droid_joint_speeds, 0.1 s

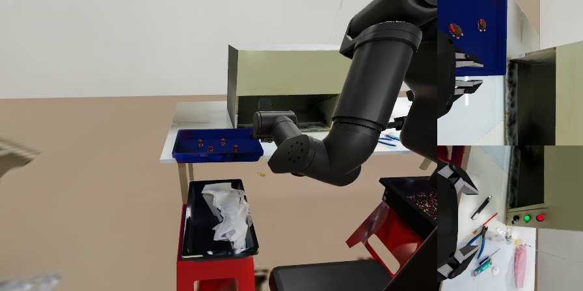R joints 32 -8 -2 -137 -6 46 5, 361 -226 107, 81 13 -58, 15 -99 -1, 107. L joints 24 22 10 -119 23 39 0, 400 340 60, 80 -2 -60, -3 -100 0, 33. Camera -414 577 495, 86 -6 -51, -7 -100 0

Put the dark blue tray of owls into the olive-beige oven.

[0.00, 0.00, 0.00, 0.00, 0.00, 0.00, 0.00, 0.00, -0.01, 0.00, -0.03, 0.02, -0.04, -0.02, 0.01, 0.75]
